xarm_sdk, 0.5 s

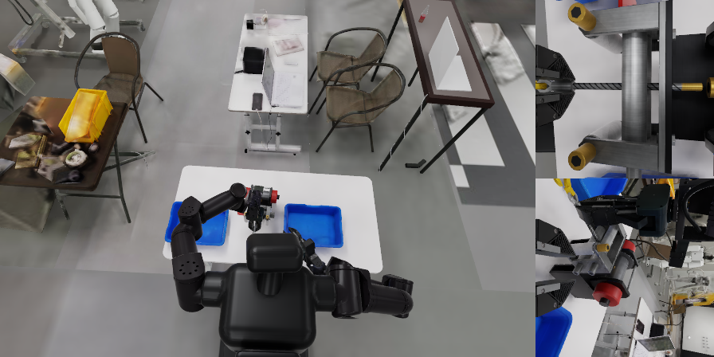R 347 -91 225, 78 52 -34, 56 -83 -1, 27. L 382 73 163, -18 2 -98, -11 -99 0, 13. Camera -139 14 1605, 49 0 -87, 4 -100 2
right.set_servo_cartesian([346.8, -91.0, 224.5, -179.1, -69.9, 33.0])
right.set_gripper_position(218)
left.set_servo_cartesian([381.7, 72.9, 162.7, -180.0, 10.3, -6.3])
left.set_gripper_position(106)

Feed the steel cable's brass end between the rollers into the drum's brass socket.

right.set_servo_cartesian([346.8, -91.2, 224.4, -179.1, -70.0, 33.0])
right.set_gripper_position(223)
left.set_servo_cartesian([390.2, 71.3, 161.9, -180.1, 10.7, -5.9])
left.set_gripper_position(0)
